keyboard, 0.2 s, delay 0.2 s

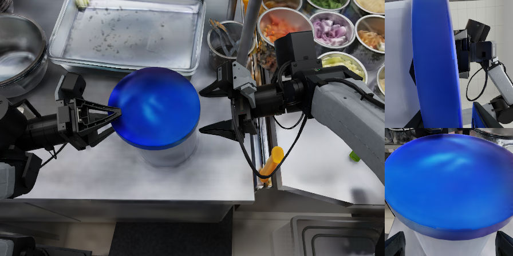R 27 496 261, -93 37 1, 1 -1 100, 77. L -142 487 243, 97 1 23, 2 -100 -5, 36. Camera 667, 0 91 41, 100 0 0

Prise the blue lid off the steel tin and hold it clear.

R> x1 L> r1 x1
